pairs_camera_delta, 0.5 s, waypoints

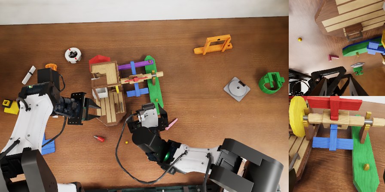R 3 49 854, -18 -68 71, 97 -24 2, 95. L -160 55 812, 63 18 75, 6 -98 18, 26. Camera 914, 0 -37 -93

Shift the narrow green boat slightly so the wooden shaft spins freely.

R: position x=+40 y=+12 z=+17 rotation rx=-15.8 ry=+0.5 rz=+2.8 grip=-7 | L: position x=+0 y=+0 z=+0 rotation rx=+0.1 ry=-0.1 rz=+0.1 grip=+1
